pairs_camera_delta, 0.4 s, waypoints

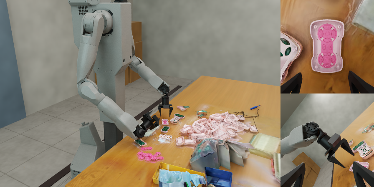R 103 156 1736, 55 -52 66, 66 75 3, 70. L 200 178 1967, 0 100 10, -100 0 3, 67. Base. Camera 885, 0 -94 -34

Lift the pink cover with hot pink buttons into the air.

R: position x=+2 y=-1 z=+0 rotation rx=+0.4 ry=+0.4 rz=+0.2 grip=+1 | L: position x=-8 y=+26 z=+3 rotation rx=-0.1 ry=-0.2 rz=+0.9 | base forward=+0 left=+0 turn_left=+0.0
